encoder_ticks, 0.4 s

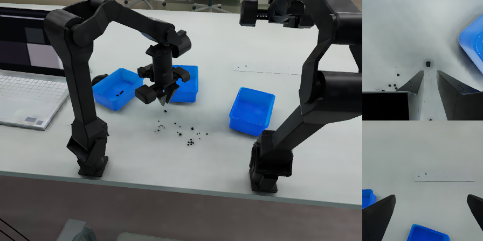R joints 0 70 74 -45 1 0, 351 -232 281, 76 -2 -65, -1 -100 1, 86. L joints -33 99 65 -56 0 -84, 247 66 47, 0 0 -100, 77 -64 0, 15. Camera -341 -42 557, 70 6 -71, 10 -100 1
2048,2841,2892,1536,2058,2046,86,1668,3173,2787,1410,2048,1098,15

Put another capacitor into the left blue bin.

2048,2841,2892,1536,2058,2046,86,1666,3199,2754,1468,2048,1113,16
